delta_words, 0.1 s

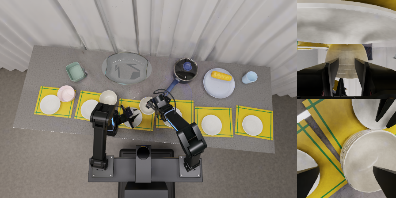R 53 1132 171, -21 97 14, -77 -25 58, 85. L -68 1184 167, 80 41 43, -47 1 88, 29. Camera 1238, 1 98 21, 100 -1 0

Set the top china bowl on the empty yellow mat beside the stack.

R right 1 away 1 tipaway 0 open 1 L right 0 tipaway 0 open 2
